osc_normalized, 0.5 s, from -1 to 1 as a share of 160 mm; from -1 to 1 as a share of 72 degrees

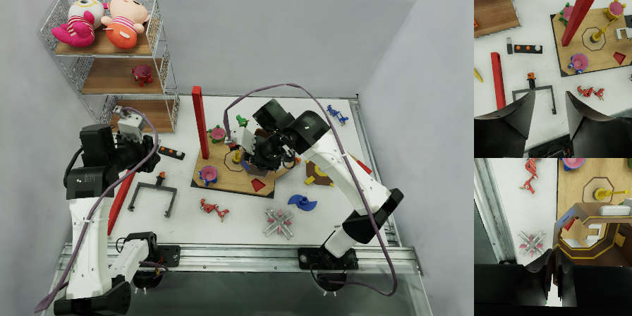R 216 -52 272, 11 46 -88, 99 -11 6, 4. L 234 273 293, 76 -31 -57, -31 -95 11, 46. Camera -160 31 953, 51 -2 -86, 1 -100 3

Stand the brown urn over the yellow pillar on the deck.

[0.237, 0.186, -0.020, 0.004, -0.003, 0.002, 1.00, 0.000, 0.000, 0.000, 0.000, 0.000, 0.000, -0.05]
